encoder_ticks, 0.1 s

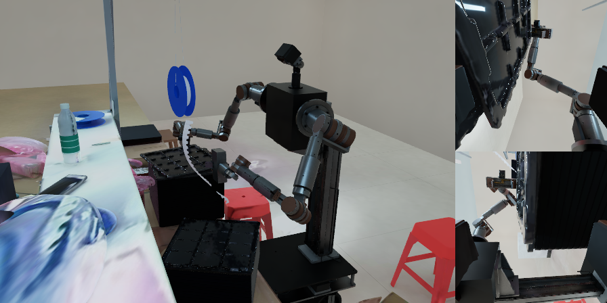R joints -93 56 128 -78 115 117 1, 391 -434 1019, 0 99 -14, 7 -14 -99, 72. L joints -118 -60 146 -112 -90 25 -42, 396 25 1073, -3 -99 -13, 0 -13 99, 72. Camera 950 1734 1774, -32 -88 -34, -94 35 0
992,2685,3510,1157,3358,3381,2064,72,704,1371,3707,768,1029,2338,1569,72

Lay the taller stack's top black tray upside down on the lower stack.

989,2694,3513,1161,3365,3381,2066,72,706,1369,3698,769,1018,2346,1576,72
